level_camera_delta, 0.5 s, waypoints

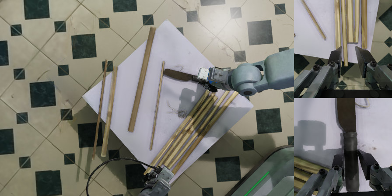R 218 1389 126, -33 94 9, 24 0 97, 25. L 54 1277 -214, 22 94 27, 78 0 -62, 24. Camera 1407, 0 100 4, 100 0 0

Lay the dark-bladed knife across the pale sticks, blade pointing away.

R500460500500500500475 L500501500499499500499
